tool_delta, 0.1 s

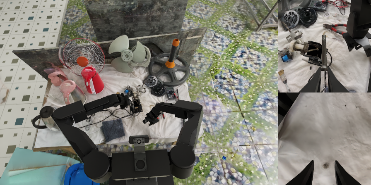R 59 1342 451, -37 89 -28, -60 0 80, 34. L -79 1113 540, 57 77 30, 40 5 -91, 11. Camera 1385, -1 87 49, 100 1 0

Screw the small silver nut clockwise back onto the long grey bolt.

R489502495498504502502 L510513507500501503489
